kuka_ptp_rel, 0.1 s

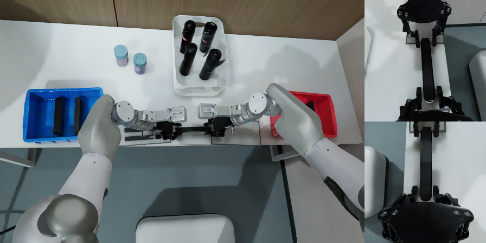R joints 79 8 -113 -35 47 9 56, 532 -16 52, -2 43 -90, 100 6 0, 27. L joints -68 22 100 -32 -53 -14 -61, 527 98 50, 4 -75 -66, -100 -5 0, 26. Camera 298 210 875, 29 -15 -94, -2 -99 15

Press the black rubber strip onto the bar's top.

R: PTP_REL {A1 -0.05, A2 -0.09, A3 0.00, A4 0.18, A5 0.01, A6 -0.11, A7 0.12}
R: GRIP(27.3)
L: GRIP(27.0)
